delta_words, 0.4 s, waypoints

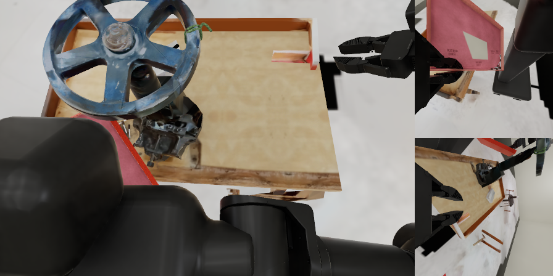R 259 643 435, -71 57 41, 49 0 87, 28. L -442 709 215, 42 91 6, -90 42 -14, 3. Camera 854, -6 93 35, 100 7 0

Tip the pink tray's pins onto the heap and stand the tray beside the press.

R right 0 open 1 L left 51 down 19 near 13 tipnear 2 ccw 5 tipright 7 close 3
